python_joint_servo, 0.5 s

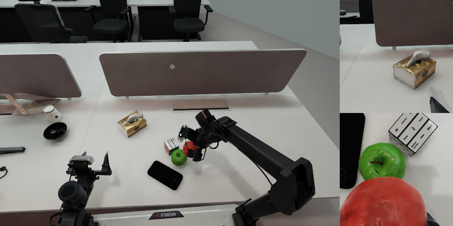R joints 27 83 68 -54 -14 -37, 276 -126 138, 17 36 -92, 91 -42 0, 69. L joints -6 2 1 0 -1 2, 248 285 173, 100 -8 -5, -8 -100 -2, 88. Camera -111 -1 820, 67 -4 -74, -6 -100 1
right.servo_j([0.478, 1.455, 1.185, -0.937, -0.248, -0.649])
right.gripper.move(0.069)
left.servo_j([-0.098, 0.032, 0.023, -0.006, -0.017, 0.029])
left.gripper.move(0.088)

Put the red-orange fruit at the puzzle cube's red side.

right.servo_j([0.582, 1.668, 1.412, -0.979, -0.288, -0.733])
right.gripper.move(0.059)
